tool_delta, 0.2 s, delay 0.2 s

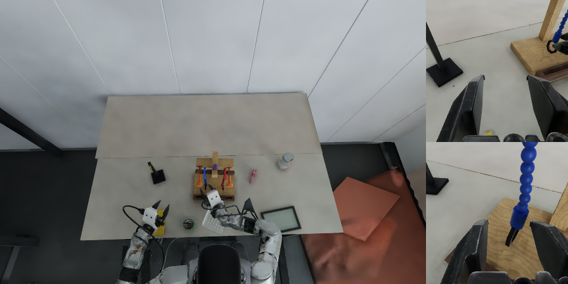R -27 1031 264, -47 29 83, 87 1 49, 37. L -199 972 182, 37 35 86, 92 -1 -39, 37. Camera 1104, 1 90 44, 100 -1 0

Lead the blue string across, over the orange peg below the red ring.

R505507516498501500501 L500500500500500500501
